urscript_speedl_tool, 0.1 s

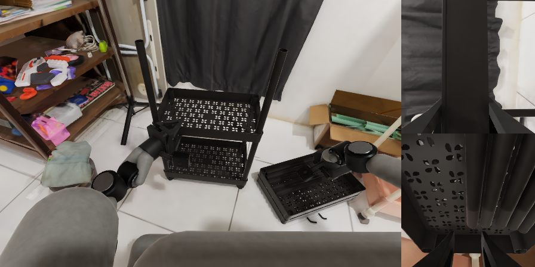R 454 614 394, 33 94 10, -30 0 95, 28. L -63 416 429, 61 2 79, -1 100 -3, 37. Base. Camera 719, 0 72 70, 100 0 0

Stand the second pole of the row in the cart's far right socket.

speedl(in_tool([0.001, 0.001, 0.044, 0.00, 0.01, -0.06]), a=5) # right
rq_move(175) # right
speedl(in_tool([0.000, 0.000, 0.000, 0.00, 0.00, 0.00]), a=5) # left
rq_move(255) # left
set_base([0.000, 0.000, 0.00])
